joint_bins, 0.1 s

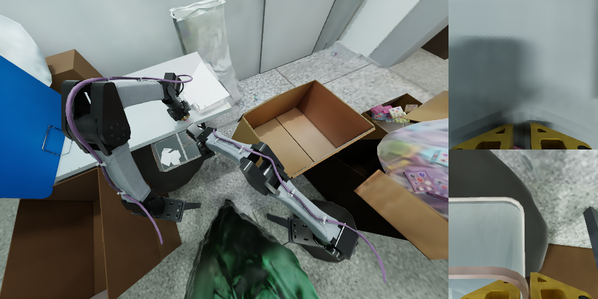R joints 58 165 139 -49 -4 115, 297 193 -93, 8 25 -96, -82 -53 -21, 2. L joints 0 122 85 -37 -3 -40, 455 320 13, 26 5 -96, 63 -76 13, 6. Camera 57 11 559, 38 11 -92, 14 -99 -6

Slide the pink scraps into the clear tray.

128 128 128 128 128 128 0 127 126 125 128 128 127 18
